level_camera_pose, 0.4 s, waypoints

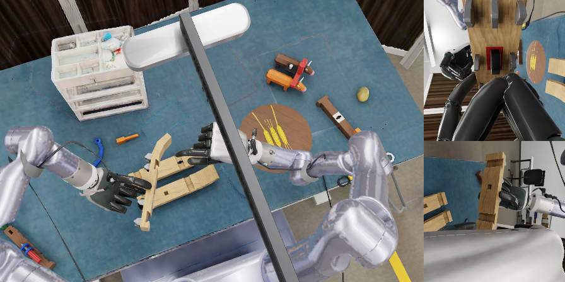R -58 976 327, -86 39 -32, -39 -92 -8, 55, tips -16 91 123, -32 132 144, -31 74 86, -43 74 67, -58 71 57. L -147 1025 266, 96 9 25, -8 100 -2, 43, tips 23 92 123, 45 124 144, 34 77 77, 47 83 63, 62 81 51. Camera 1262, 0 94 35, 100 0 0
R486744332414539468461408492055t500500500i500500500m500500500r500500500l500500500 L463756317596509525492600498043t500500500i500500500m500500500r500500500l500500500

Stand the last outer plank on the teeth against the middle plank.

R486744332414539468461408492062t500501499 L470752319598493520507600500000t500499501
